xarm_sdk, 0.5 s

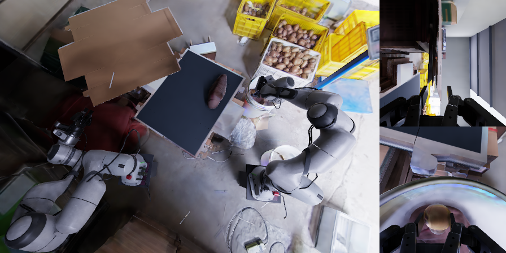R 702 -441 303, 26 34 -90, 94 -30 16, 49. L 299 724 623, 94 -35 3, -3 0 100, 40. Camera 24 10 1466, 26 6 -96, 10 -99 -4
right.set_servo_cartesian([701.8, -440.9, 302.5, 170.0, -23.3, 76.2])
right.set_gripper_position(475)
left.set_servo_cartesian([298.8, 724.1, 622.8, 88.5, -0.7, 69.3])
left.set_gripper_position(384)

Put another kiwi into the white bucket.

right.set_servo_cartesian([683.1, -458.4, 354.6, 169.8, -23.3, 76.2])
right.set_gripper_position(472)
left.set_servo_cartesian([298.8, 724.1, 622.6, 88.6, -0.7, 69.3])
left.set_gripper_position(383)
